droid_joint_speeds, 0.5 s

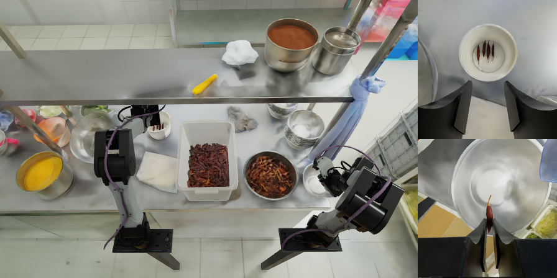R joints -40 84 28 -17 -24 -77, 208 -428 108, 46 13 -88, 59 -78 20, 9. L joints 3 114 73 1 0 -1, 512 322 190, 76 4 -65, 6 -100 1, 50. Camera -171 48 1087, 54 1 -84, 0 -100 -2

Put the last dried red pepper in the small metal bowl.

[0.00, 0.00, 0.00, 0.00, -0.01, -0.01, 0.91, 0.00, 0.00, 0.00, 0.00, 0.00, 0.00, 0.43]
